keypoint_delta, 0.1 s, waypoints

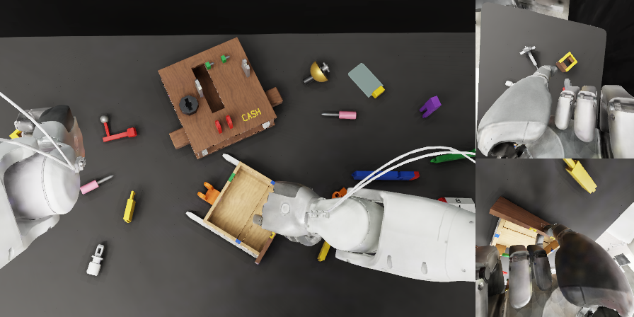R 73 994 103, -1 100 1, 81 1 -59, 6, tips -43 -85 190, -41 -97 189, -23 -75 100, -5 -78 94, 15 -85 83. L -317 823 205, -72 67 18, 50 32 80, 30, tips -42 78 196, -42 117 196, -17 77 102, 2 78 96, 21 80 84. Camera 1026, 0 97 23, 100 0 0

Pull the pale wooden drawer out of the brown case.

R496500504503500493497500507i500500500 L499500500499499497504502504t500500500i500500500
